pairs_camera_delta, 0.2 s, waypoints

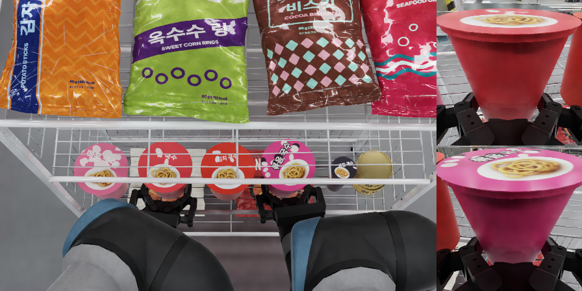R 143 78 1319, -12 -69 71, 99 -13 4, 74. L -108 82 1319, 13 -74 66, 99 13 -5, 74. Camera 770, 0 -32 -95

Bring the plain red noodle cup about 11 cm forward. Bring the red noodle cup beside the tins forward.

R: rotation rx=+0.1 ry=+0.0 rz=+0.0 grip=+11 | L: position x=+0 y=+1 z=+0 rotation rx=-0.1 ry=+0.0 rz=+0.0 grip=+11
